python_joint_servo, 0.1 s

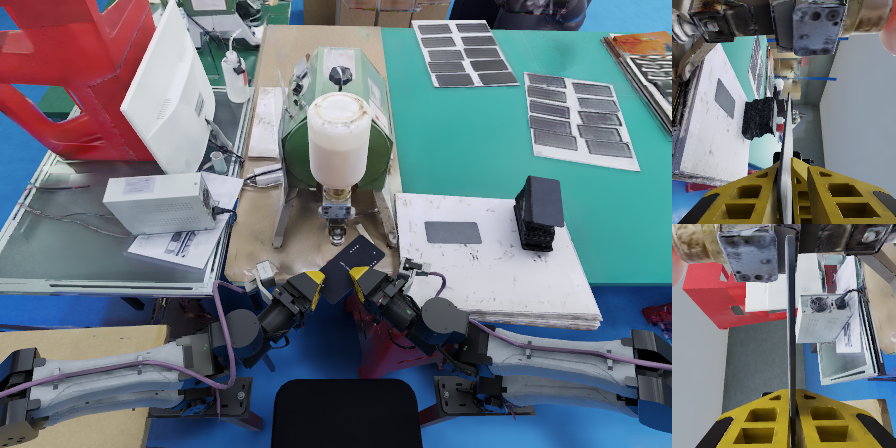R joints 70 57 23 33 25 90, 179 -16 246, 70 71 -3, -1 -4 -100, 1. L joints -73 43 19 23 -31 -90, 165 56 250, 74 -67 -2, 1 -2 100, 16. Camera -115 40 868, 55 -3 -84, -1 -100 2
right.servo_j([1.224, 1.003, 0.400, 0.569, 0.432, 1.563])
right.gripper.move(0.001)
left.servo_j([-1.280, 0.753, 0.330, 0.398, -0.542, -1.575])
left.gripper.move(0.016)

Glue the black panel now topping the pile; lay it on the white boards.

right.servo_j([1.224, 0.999, 0.404, 0.567, 0.432, 1.570])
right.gripper.move(0.000)
left.servo_j([-1.279, 0.754, 0.328, 0.407, -0.542, -1.577])
left.gripper.move(0.056)
